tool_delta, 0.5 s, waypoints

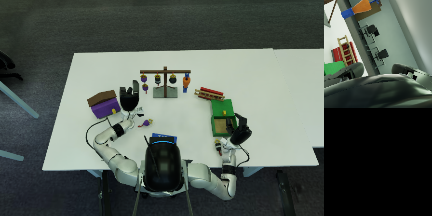R 320 819 393, -35 -8 93, 40 -92 7, 42, tips -30 62 129, -31 112 124, -56 44 53. L -153 757 538, 8 15 99, 48 -87 9, 47, tips 27 55 123, 31 114 125, 53 41 49. Camera 995, -2 88 48, 100 2 0

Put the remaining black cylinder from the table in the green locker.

R510498459532484435503t500500500i500500500 L500500500500500500498t500500500i500500500
